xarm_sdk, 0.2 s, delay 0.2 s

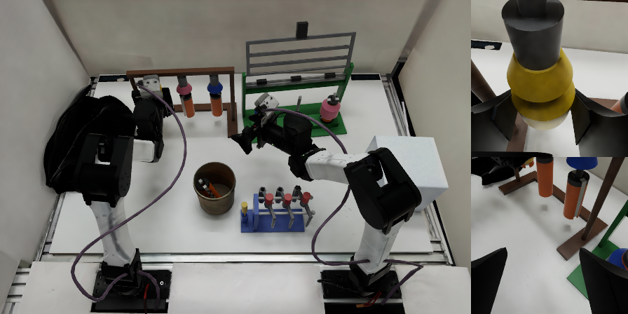R 412 5 163, 61 79 -11, 79 -61 0, 84. L 556 283 138, 99 11 -4, 11 -99 0, 60. Camera -178 14 954, 52 1 -85, 0 -100 -2
right.set_servo_cartesian([412.0, 4.9, 162.9, 178.6, -83.9, 53.8])
right.set_gripper_position(850)
left.set_servo_cartesian([555.6, 282.8, 138.2, -174.9, -87.4, 1.0])
left.set_gripper_position(604)

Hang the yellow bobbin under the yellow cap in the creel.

right.set_servo_cartesian([411.8, 4.8, 162.7, 178.7, -83.9, 53.7])
left.set_servo_cartesian([546.6, 283.8, 100.6, -173.4, -84.3, -0.5])
left.set_gripper_position(187)
